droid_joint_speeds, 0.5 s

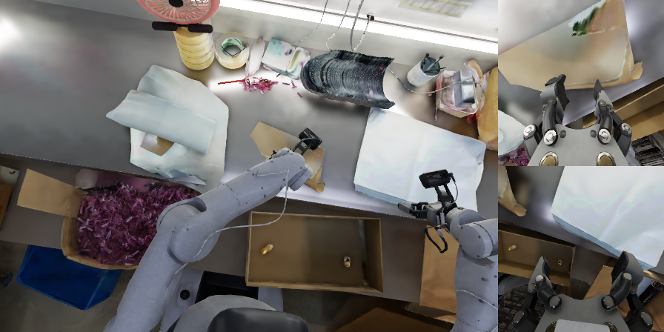R joints 11 -9 12 -86 2 -16 80, 462 -483 178, 39 16 -91, 36 -93 0, 120. L joints 159 105 -142 -47 -46 16 -48, 536 -116 54, 29 -18 -94, -54 -84 0, 47. Camera 300 59 1071, 19 -3 -98, 16 -98 6

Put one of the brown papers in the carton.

[0.00, 0.00, 0.00, 0.00, 0.00, 0.00, 0.00, 0.00, 0.05, 0.02, 0.02, 0.04, 0.01, -0.01, 0.02, 0.61]
